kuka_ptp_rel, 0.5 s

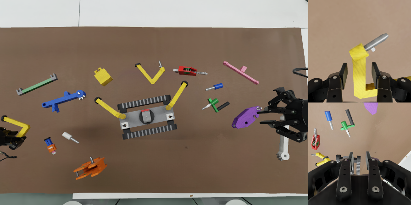R joints -8 -15 5 -122 22 104 68, 472 -337 266, -2 33 -94, -97 -22 -5, 29. L joints 36 -5 -15 -148 3 146 -124, 396 610 19, -2 5 -100, 55 83 3, 43. Camera 462 0 748, 11 0 -99, 0 -100 0

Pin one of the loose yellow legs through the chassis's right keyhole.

R: GRIP(29.0)
L: PTP_REL {A1 0.04, A2 0.03, A3 -0.12, A4 0.14, A5 0.30, A6 -0.37, A7 -0.68}
L: GRIP(3.3)
